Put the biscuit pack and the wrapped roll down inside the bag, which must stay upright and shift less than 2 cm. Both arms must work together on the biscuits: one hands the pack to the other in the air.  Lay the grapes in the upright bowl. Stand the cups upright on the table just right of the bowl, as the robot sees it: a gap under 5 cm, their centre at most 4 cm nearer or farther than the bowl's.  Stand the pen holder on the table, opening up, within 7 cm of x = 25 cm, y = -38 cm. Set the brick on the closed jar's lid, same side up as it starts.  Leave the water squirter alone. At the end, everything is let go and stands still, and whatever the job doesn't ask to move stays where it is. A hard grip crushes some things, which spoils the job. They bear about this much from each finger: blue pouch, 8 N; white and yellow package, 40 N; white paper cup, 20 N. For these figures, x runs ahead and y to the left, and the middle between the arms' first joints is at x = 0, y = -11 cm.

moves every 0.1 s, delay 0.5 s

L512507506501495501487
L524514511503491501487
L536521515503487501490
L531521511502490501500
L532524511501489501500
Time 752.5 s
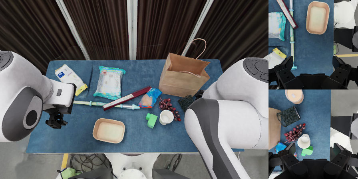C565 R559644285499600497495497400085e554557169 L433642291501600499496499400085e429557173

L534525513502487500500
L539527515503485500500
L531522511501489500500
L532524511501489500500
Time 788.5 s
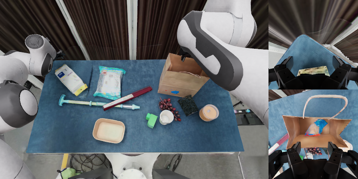C565 R562639347501600502597500477061e556552227 L372700392476591534582500558085e409587274

hold
hold
hold
R499498500
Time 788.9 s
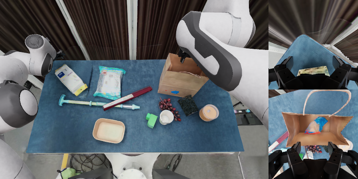C565 R561639345501600500597499477061e555552227 L372700392476591534582500558085e409587274

R499498500
R499498500
hold
hold
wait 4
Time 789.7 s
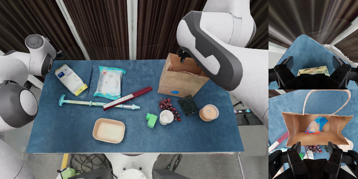C565 R561639345500600500597500477061e556552227 L372700392476591534582500558085e409587274

hold
L500509502
L500518503
L500527503500501500500
L500533504
L499535506
L498534508
L496525508503501501500
L499518504503501502500
L502512500503501502500
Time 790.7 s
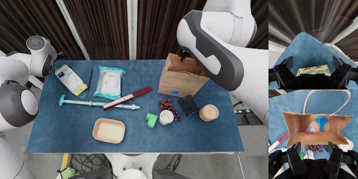C565 R561639345500600500597500477061e556552227 L372703391476592533582500558085e408588274

L503507499502500502500
L505504496
L505503493
L506502491
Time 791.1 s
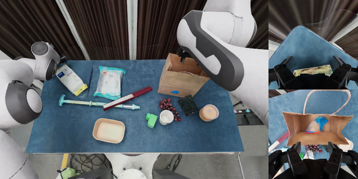C565 R561639345500600500597500477061e556552227 L373712390478592533582499557085e408593277

L506501489
L506499488
L505497488
L504495489
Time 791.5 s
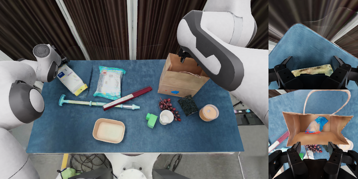C565 R561639345500600500597500477061e556552227 L374714390478592534583499556085e408594278

L503495491
L502495492
L502496493
L502496494
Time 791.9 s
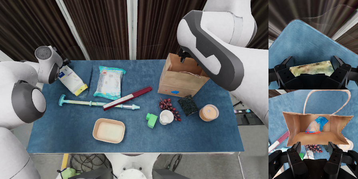C565 R561639345500600500597500477061e556552227 L375716389478591534583499556085e409594278

L501497494
L501497495
L501497496
L501498498
